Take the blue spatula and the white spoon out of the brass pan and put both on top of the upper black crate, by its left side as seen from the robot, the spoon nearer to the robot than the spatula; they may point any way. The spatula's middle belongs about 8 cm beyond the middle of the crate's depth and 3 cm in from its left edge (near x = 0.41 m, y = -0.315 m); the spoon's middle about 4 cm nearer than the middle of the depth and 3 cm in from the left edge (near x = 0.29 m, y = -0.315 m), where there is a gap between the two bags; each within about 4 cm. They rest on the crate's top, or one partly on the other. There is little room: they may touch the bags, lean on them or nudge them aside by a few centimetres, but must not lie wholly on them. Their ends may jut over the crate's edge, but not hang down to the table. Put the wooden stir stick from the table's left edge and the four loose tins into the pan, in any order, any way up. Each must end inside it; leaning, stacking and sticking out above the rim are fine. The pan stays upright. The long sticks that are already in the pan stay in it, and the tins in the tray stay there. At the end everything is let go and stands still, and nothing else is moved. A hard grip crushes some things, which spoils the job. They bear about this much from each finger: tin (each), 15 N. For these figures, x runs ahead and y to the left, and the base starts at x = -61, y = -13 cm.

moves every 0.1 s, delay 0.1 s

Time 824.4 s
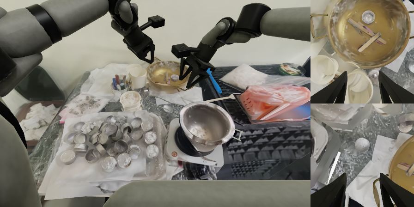C546 R524579354457589483461499592046e593511289 L490569378536589529555505417043e433521292

L436493472494506507500
L436494472494506507500
L436495472494505508500
L438494471495505507500
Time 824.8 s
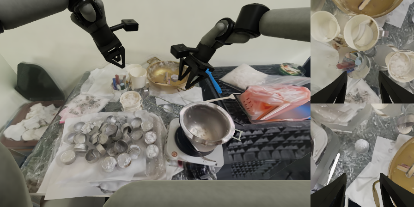C546 R523579354457588483461499592046e593511289 L466568367528594518547503412043e424510279

L443495473495505506500
L446495475495504506500
L463496482496503504500
L476496488498501503500
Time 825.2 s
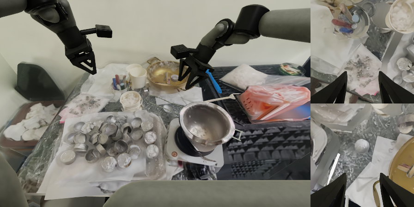C546 R523580354457588483461499592046e593512289 L445568358521597510539501408043e420505268

L488497494
L496498496
L498497498
L499498498
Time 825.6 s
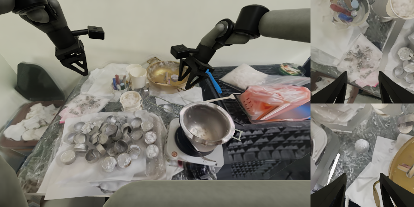C546 R523580354456588483462499592046e593512289 L441568356518598509539501408043e419504265

L499498498
L499497498
L499498498
hold
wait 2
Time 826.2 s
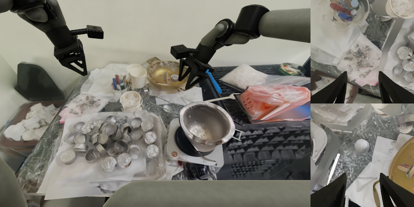C546 R523580354456588483461499592046e593512289 L441567356518598509539501408043e419504265

R494510497502501500506
R488521493504501499506
R483533488504501498500
R480537489506502497500
R480535491504500498500
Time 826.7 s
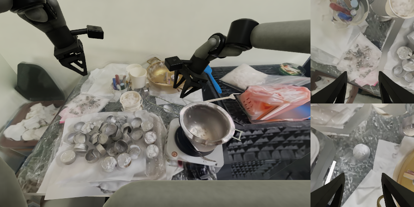C546 R517591351457590490465494594051e592515290 L441567355518598509539501408043e419504265

R482531493
R488524499
R493520501
R494516501
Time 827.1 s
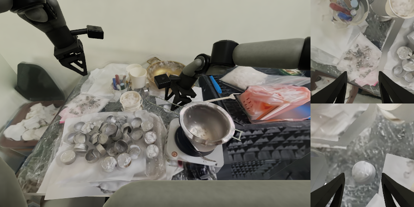C546 R511600348458590490464494593051e590519293 L441567355518598509539501408043e419504265

R495513500
R497508501501500500495
R500503502501500500495
R502500503501500499495
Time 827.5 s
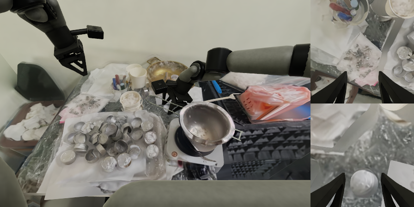C546 R509605347457590490464494593046e589522295 L441567355518598509539501408043e419504265

R502500503501500499495
R502500503501500499495
R502500503501500499495
R501499502501500500495
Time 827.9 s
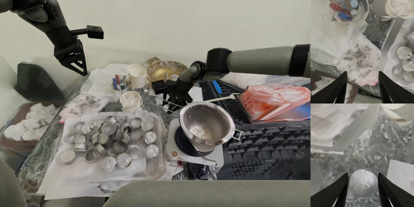C546 R510605347457590490464493593040e589522295 L441567355518598509539501408043e419504265

R500500501500500500495
R500500501500500500495
R501499501500500500495
hold
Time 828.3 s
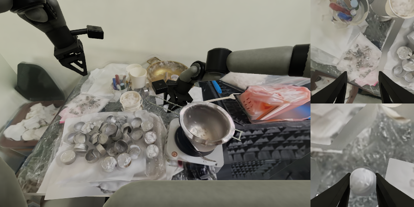C546 R510605348458590490464493593033e589522295 L441567355518598509539501408043e419504265

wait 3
R503492501
R506485501
R513474502
R515464504
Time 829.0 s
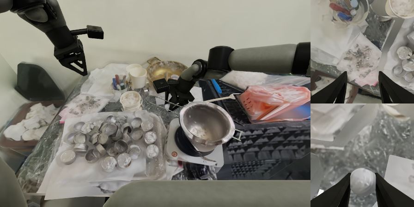C546 R512603348458590490464494593033e590521294 L441567355518598509539501408043e419504265

R514467505
R511473504
R505486499
R501495498
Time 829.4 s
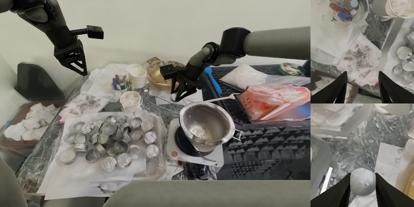C546 R517592350458591491465493593033e592515290 L441567355518598509539501408043e419504265

R499498497
R499498497
R499498497
R499498498
hold
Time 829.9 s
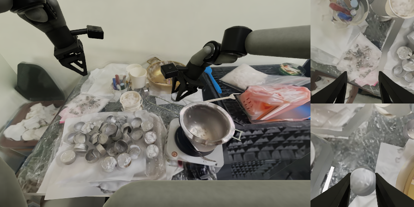C546 R517591350458590491464493593033e593514290 L441567355518598509539501408043e419504265

hold
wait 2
R497494509500506501500
R494489519500513502500
R490484535502521504500
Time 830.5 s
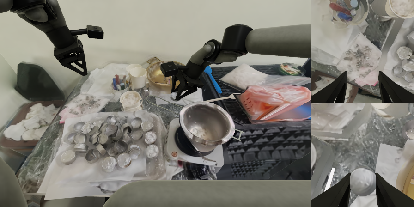C546 R516590351457590491469494595033e592514290 L441567355518598509539501408043e419504265

R486482545502526506500
R484488548502529506500
R484497546501529506500
R483507544500529506500
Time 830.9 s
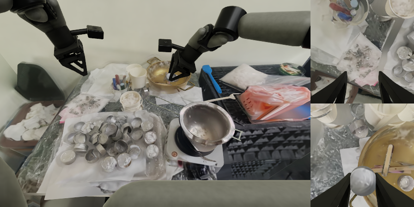C546 R512581369450586512507490599033e587516295 L441567355518598509539501408043e419504265

R484512544499529506500
R483519543499528506500
R483526541500528506500
R485531529499522504500
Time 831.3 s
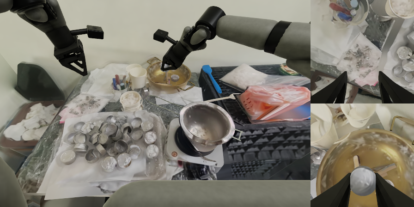C546 R507584389452581534547491588033e577525303 L441567355518598509539501408043e419504265

R488532518498516503500
R492529509499509502500
R496529503499503500500
R499526501
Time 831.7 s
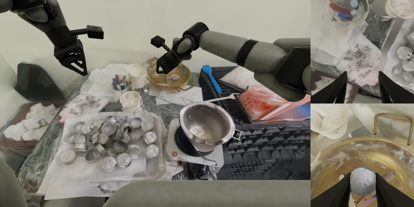C546 R504594396455579542564495577033e568535306 L441567355518598509539501408043e419504265

R501521500
R498513498500500500511
R499508498500500500511
R499504499500500499507
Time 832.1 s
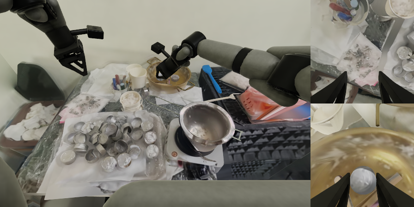C546 R504600397455579542564495577039e567538307 L441567355518598509539501408043e419504265

R500503500
R500503500
R501503500
R501502499
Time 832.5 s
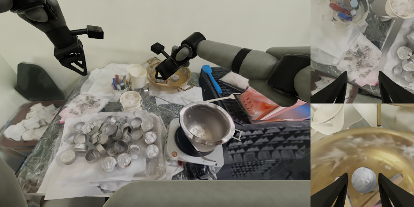C546 R503600397455579542564495577042e567538307 L441567355518598509539501408043e419504265

R500502499
hold
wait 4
R501489500
R501478499
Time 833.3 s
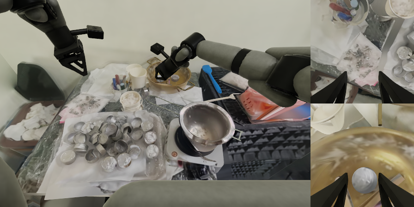C546 R504601396456579542564495577042e567537307 L441567355518598509539501408043e419504265

R497463493
R495454488
R493452477501500501495
R493452469500501501495
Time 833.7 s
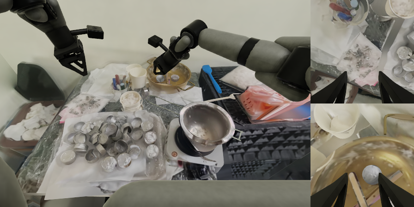C546 R501589391456580541564495577041e570533306 L441567355518598509539501408043e419504265

R490469457495505500500
R489485451491508499500
R487506451485510500500
R488520455482512500500
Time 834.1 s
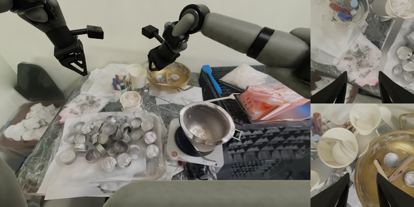C546 R496579373459584537569502572037e574529304 L441567355518598509539501408043e419504265

R499509479489512498500e476434488
R495489496497509500500
R490490497499504502500
R494500494e495493498
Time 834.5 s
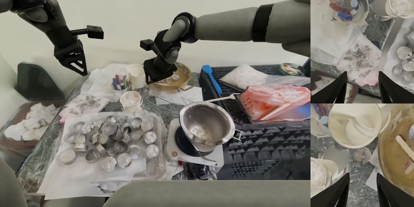C546 R494585363465589528579512561037e568512301 L441567355518598509539501408043e419504265

hold
R498494502
R498495502
R498496501
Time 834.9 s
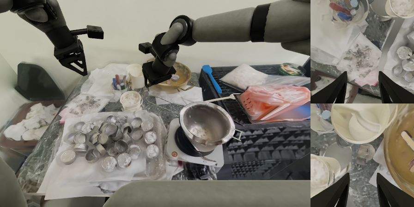C546 R494586362466590527579512560037e567511301 L441567355518598509539501408043e419504265

R499498501
R499498500
hold
hold
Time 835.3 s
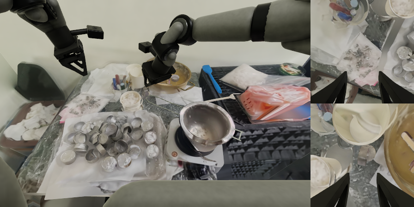C546 R494586362465590527579512560037e566511301 L441567355518598509539501408043e419504265

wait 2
R496510503
R493520506
R490527506
R488530503e477505504
R491524504e476498501
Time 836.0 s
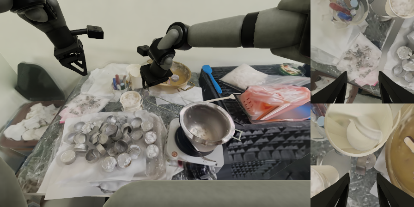C546 R491592365465589528579513559037e563514302 L441567355518598509539501408043e419504265

R492514504
R490505506
R493511502
R497509501500499500495e490500500
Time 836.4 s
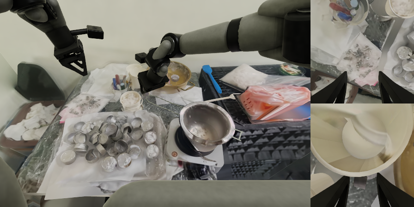C546 R489598366465590527579513560037e557515303 L441567355518598509539501408043e419504265

R498505500500499500495e493497499
R499500500500499499495
R498497501501500500495
R499499500500500500495
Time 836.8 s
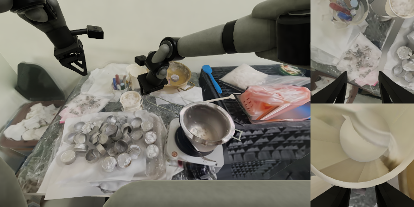C546 R489601367465590527579513560030e555515303 L441567355518598509539501408043e419504265

R500500500500500500495
R500500500500500499495
R500500500500500500495
R500500499500500500495
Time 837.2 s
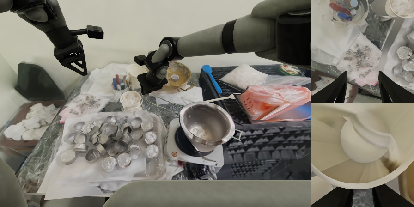C546 R488600367464589527579513560022e555515303 L441567355518598509539501408043e419504265

R501501500500500500495
R501501500500500500495
R501500500500500500495
hold
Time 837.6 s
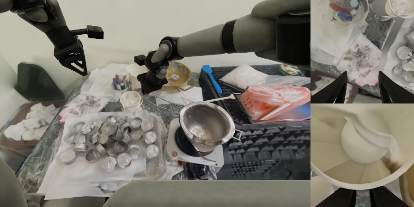C546 R488600367464589527579513560015e555515303 L441567355518598509539501408043e419504265

hold
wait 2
R503493497
R506486496
R511473495
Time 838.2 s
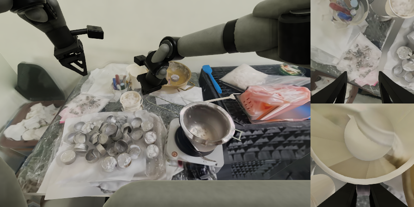C546 R488599365464589526578514561014e556513302 L441567355518598509539501408043e419504265

R516466494
R514467495e508471486
R513473498e504474487
R507486499
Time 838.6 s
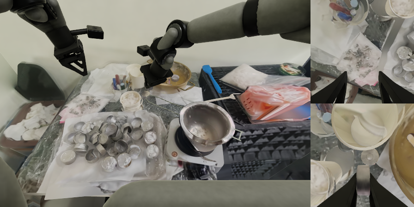C546 R492588363464589527579513560014e560505299 L441567355518598509539501408043e419504265

R502495500
hold
hold
hold
hold
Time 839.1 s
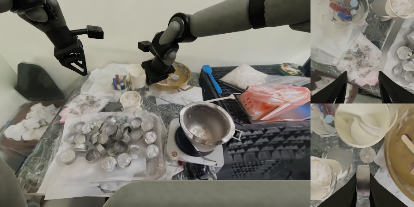C546 R493585363464589528579512561014e560502297 L441567355518598509539501408043e419504265

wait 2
R509496506499495495500
R517493512498490491500
R532488528499486487500
R537485535498483485500
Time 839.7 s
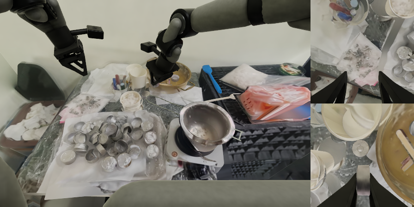C546 R500585365469593521573509567014e558502298 L441567355518598509539501408043e419504265

R543498539498486487500
R543511538499490491500
R533527528499494496500
R525537519499498498500
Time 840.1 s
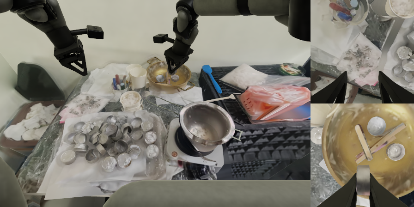C546 R518585381481597515562500579014e550505299 L441567355518598509539501408043e419504265

R508535508
R497530502
R496521501
R498516503
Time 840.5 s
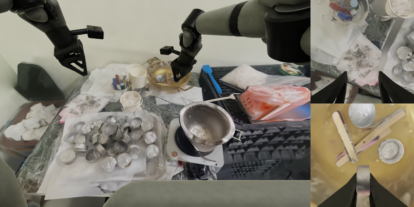C546 R522598383480597512561502579014e549513302 L441567355518598509539501408043e419504265

R501508503502500499511
R501502503502499499511
R500498503501499499507
R499498502
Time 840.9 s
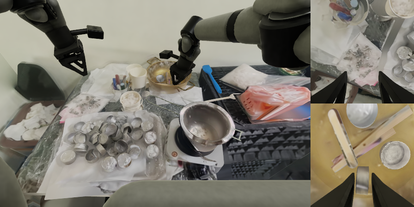C546 R522602384480597513561502579023e549516303 L441567355518598509539501408043e419504265

R500499502
R499499502
hold
hold
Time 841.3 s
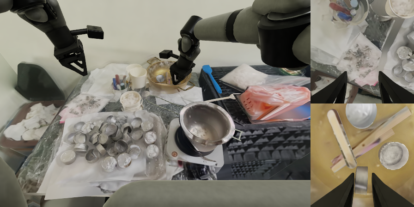C546 R522601384481597513561501580024e549516303 L441567355518598509539501408043e419504265

hold
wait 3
R499486499
R498474498
R486462491
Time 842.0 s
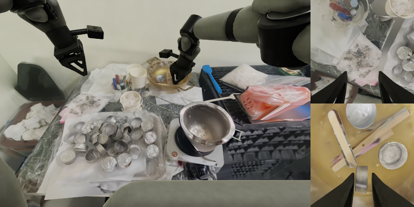C546 R521599384481597513560501580024e548514303 L441567355518598509539501408043e419504265

R478458484
R463467474503502500523
R454475469506504500523
R451492464509506500514
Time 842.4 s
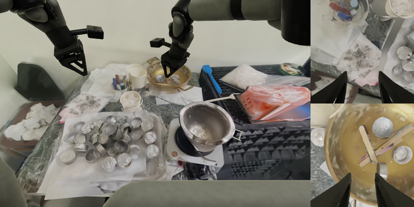C546 R510586376481597516562499579039e549505299 L441567355518598509539501408043e419504265

R455504466511508500500
R468508475510508500500
R480509483508507500500
R493506493505504500500
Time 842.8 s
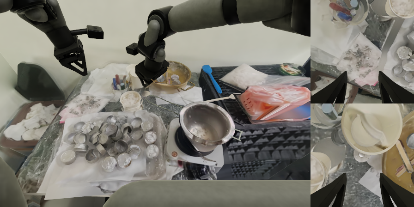C546 R492586364483594531569489572046e550502298 L441567355518598509539501408043e419504265

R498503496e496497498
Re496496497
R501498501
R497497500
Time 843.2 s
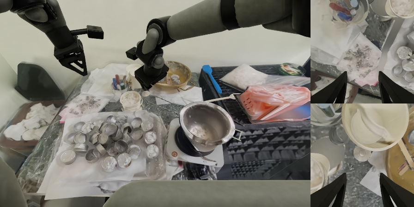C546 R493588363485593533570486570046e550502298 L441567355518598509539501408043e419504265

R497498499
hold
hold
hold
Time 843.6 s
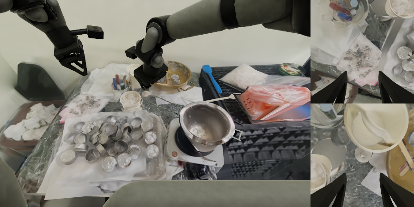C546 R492588363484593533570487570046e549502298 L441567355518598509539501408043e419504265

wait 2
R498512504
R496523508
R495532509
R496536508e479519505
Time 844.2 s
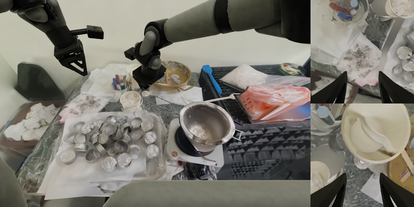C546 R490591365484592535571487569046e547505299 L441567355518598509539501408043e419504265

R495529507e479514502
R493521505
R492516503
R497516503
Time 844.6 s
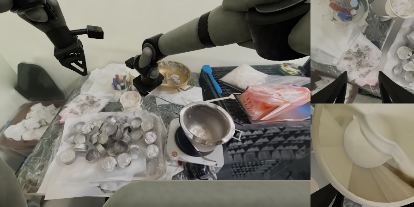C546 R489602368484593534571487569046e541511300 L441567355518598509539501408043e419504265

R500511501499500499495
R501505500499500499495e495501499
R501502499500499500495
R501501499500499500495
